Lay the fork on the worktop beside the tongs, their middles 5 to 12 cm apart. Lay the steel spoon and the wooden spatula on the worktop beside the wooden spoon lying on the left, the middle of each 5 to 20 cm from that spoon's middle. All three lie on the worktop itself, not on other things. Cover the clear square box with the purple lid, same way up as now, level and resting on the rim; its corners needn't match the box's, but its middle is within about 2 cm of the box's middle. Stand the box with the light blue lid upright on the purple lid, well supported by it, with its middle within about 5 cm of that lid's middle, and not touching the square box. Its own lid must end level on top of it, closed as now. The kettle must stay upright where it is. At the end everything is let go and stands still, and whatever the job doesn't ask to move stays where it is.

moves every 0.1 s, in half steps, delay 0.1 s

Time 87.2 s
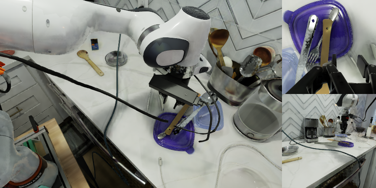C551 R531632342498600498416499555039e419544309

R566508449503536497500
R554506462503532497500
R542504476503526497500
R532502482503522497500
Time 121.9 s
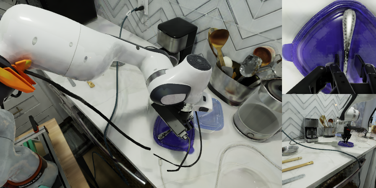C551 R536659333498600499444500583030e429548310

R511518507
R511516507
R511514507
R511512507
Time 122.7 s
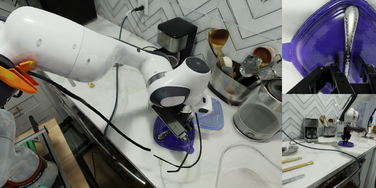C551 R537661334500600499445500583030e430549311

hold
hold
hold
hold
R500498500500500500470
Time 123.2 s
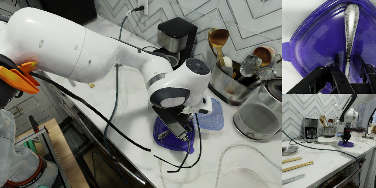C551 R537662334500600500445500583030e430549311

R500498500500500500470
R500498500500500500473
R498498501500500500484
R498498501500500500493
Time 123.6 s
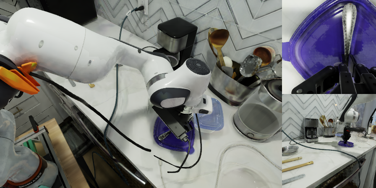C551 R537662334500600500445500583008e430549311

R498498501498500501493
R498498501498500501493
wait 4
R490486491
R480474486
R462464474
R451462465
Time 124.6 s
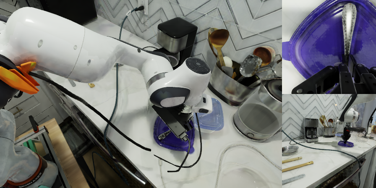C551 R537661334500600500445500583007e429549310

R441464458
R450474463
R456456469
R463438475
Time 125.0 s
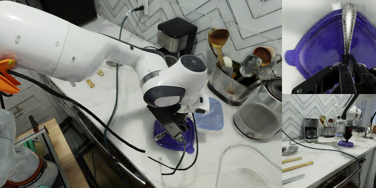C551 R532656331500600500445500584007e424546308

R473446480
R478462482
R483482483
R485496484
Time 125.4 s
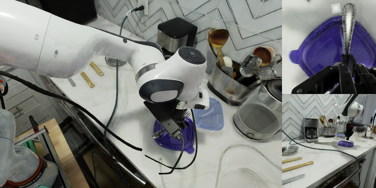C551 R530649330501600501445500583007e420543306

R487502483
R490500485
R491498488
R493496492
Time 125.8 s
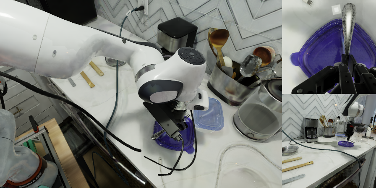C551 R529649329500600500445500583007e419543306

R495496498
R496496500
hold
hold
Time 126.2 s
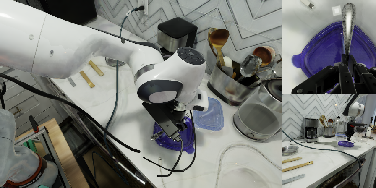C551 R528649328500600499445500583007e418543306

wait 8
R487492516500492500494
R470484533500484500494
R439470570500466500494
R413460599502452499494
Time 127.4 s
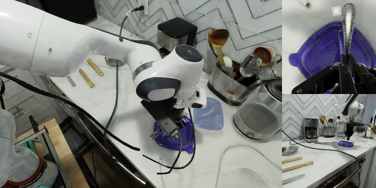C551 R526648331499600499441500581007e417542306

R400460632502440499494
R396468650502432499494
R404482660500430500494
R414496663500430500494
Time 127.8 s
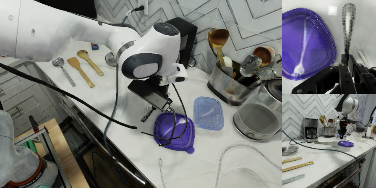C551 R513643352500600500421500561007e410540307

R429508653500434500494
R440516640500436500494
R459536614500450500494
R478552594500462500494
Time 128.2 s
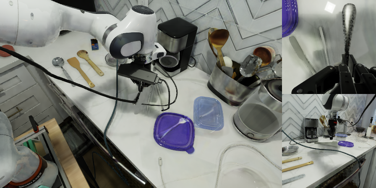C551 R499643375500600499405500532007e407540310

R498564567502476499494
R509570552502486499494
R516566537503492497494
R516560530503494497494
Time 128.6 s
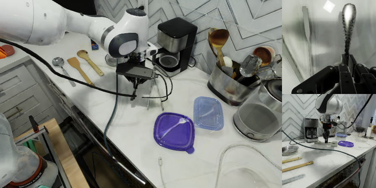C551 R495651384499600498402499521007e410542314

R514550525503496497494
R510542522
R510534520
R509530518
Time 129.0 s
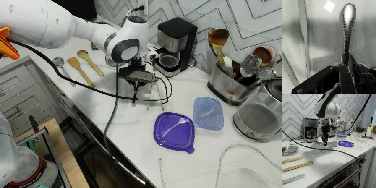C551 R495658385499600497402499520007e413543317

R509526518
R509524518
R510522515
R510520515
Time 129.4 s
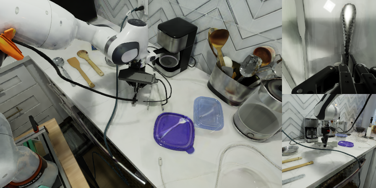C551 R495660386499600497402499519007e414544317

R510516515
R510514515
R510512515
R510510515
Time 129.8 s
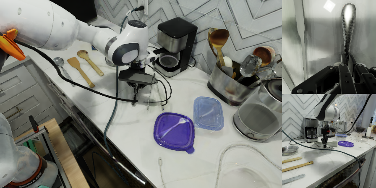C551 R495661386499600497402499519007e414544318

R509510514
R509510514
R509510512
R505508507
R505504502
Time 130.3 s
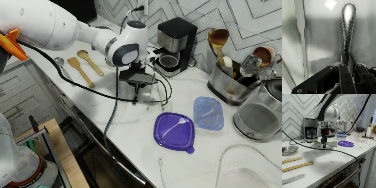C551 R496662388500600499402500519007e415544318

hold
R504496499
R502496499
R500496500
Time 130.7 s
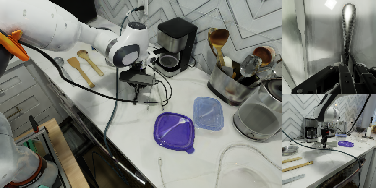C551 R496663388500600499402500519007e416544318

R500496500
R500496500
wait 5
R497498499500500500519
R497498499500500500519
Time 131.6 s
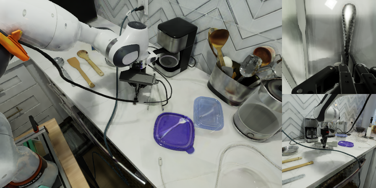C551 R497663388500600499402501519008e415544318

R497476499500500500518
R497454499500500500508
R501424485
R499402470498496501500
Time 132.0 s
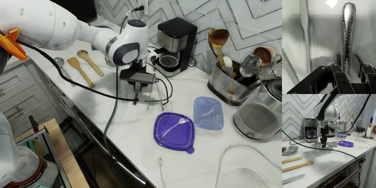C551 R497660388501600500402501519026e414544317

R510408434500480494500
R517424404502462489500
R525446362502446482500
R527464334502438478500
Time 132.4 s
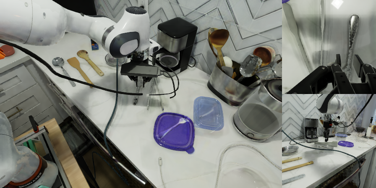C551 R501646381506600501401506510026e408541312

R532472323505434474500
R529474320507432472500
R526480326508430469500
R525484333508430469500
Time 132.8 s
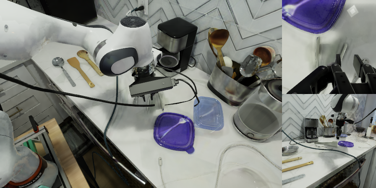C551 R510641355517598505404518480026e398538301

R520506354508442476500
R516526372508454482500
R512544406507470489500
R511554427506480493500
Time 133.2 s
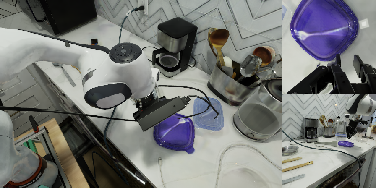C551 R515641331526596512415529457026e391537293

R508552454505488496500
R511548466506492498500
R511540479504494499500
R511536485
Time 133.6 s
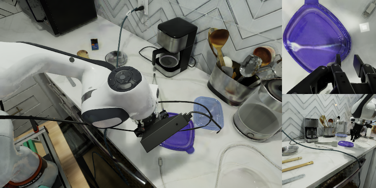C551 R516646322527595514417531453026e392537292

R511526494
R506518500
R505514502
R505510502
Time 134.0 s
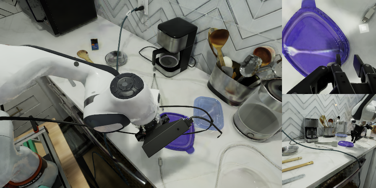C551 R516649320527595514418530452026e394537292

R505510502
R503510503
R503510503
R501508504
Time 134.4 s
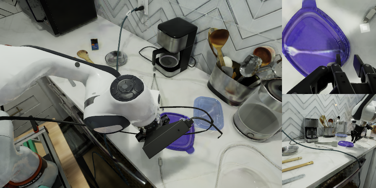C551 R517649320527595515418531452026e394537292

R501504504
hold
hold
hold
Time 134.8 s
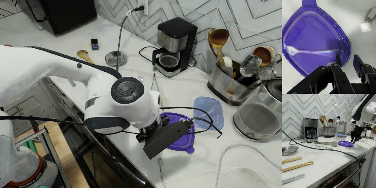C551 R517651320527595516419532451026e395538292

hold
R503514501500498500500
R505530502500496500500
R508544504
R507550502500496500500
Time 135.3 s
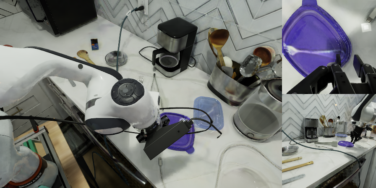C551 R517652321527595517419532451026e396538293

R505546502
R504540500
R502530499
R502524499
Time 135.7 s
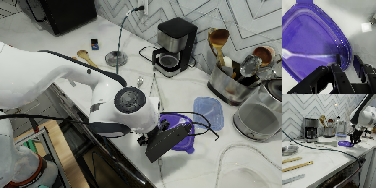C551 R518659321527595517420532450026e401538295

R500518500
R500516500
R499514503
R499512503
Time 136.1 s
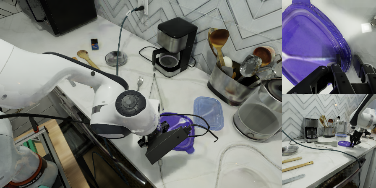C551 R518661321527595517420532450026e403538296

R499508503
R498508501
R497508499
R497508499
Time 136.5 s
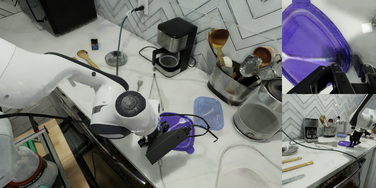C551 R518662321528594517420533450026e403538297

R497508499
R497508499
R497508499
R497508499
R496508500
R496508500
R496508500
R496508500
R496508500
R496508500499500503487
R496508500499500503487
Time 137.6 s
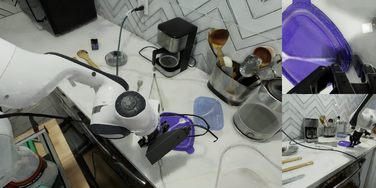C551 R518662321528594518420533449025e403538297

R497508499499500503490
R498506501
R498504501
R498504501
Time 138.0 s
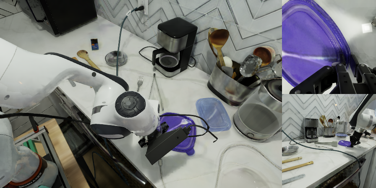C551 R518662321528594517420533449014e403538297

R498504501
R498504501
R498504501
R498504501
R498504501
R498504501
R471474492
R446444482
R428422478
R417402473
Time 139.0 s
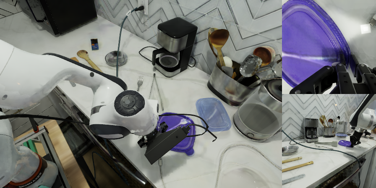C551 R516661320527595516420531448013e401538295

R435368482
R455342487
R471368492
R479404491
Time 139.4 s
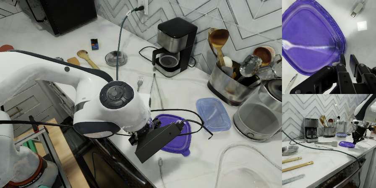C551 R509649319525595518420531448013e388538288

R487442488
R491464486
R493472488496504500500
R495472487496504500500
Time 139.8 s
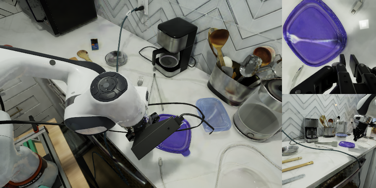C551 R508643319526595519421532448013e382538286

R496472489
R497474493
R499482496
R499492498
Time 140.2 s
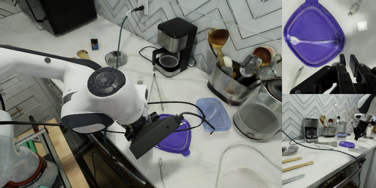C551 R507639317527595517420532449013e380539285

hold
R501506502
R501506502
R501506502
R503506501
R503506501
R503506501
R503506501
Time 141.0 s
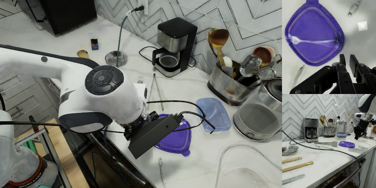C551 R507639317527595517420532449013e379539285

R503502501
hold
hold
R503498501
